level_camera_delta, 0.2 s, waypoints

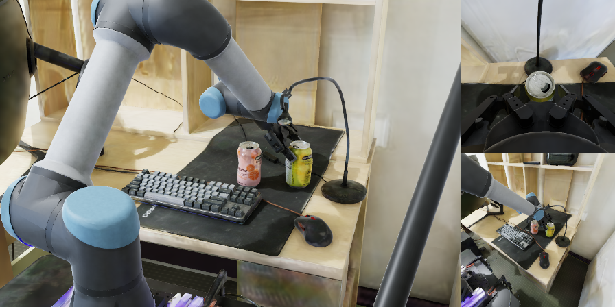R 184 561 1320, 64 72 -27, -39 0 -92, 85. Camera 660, 0 39 92, 100 0 0

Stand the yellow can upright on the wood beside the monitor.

R503508498500500500500
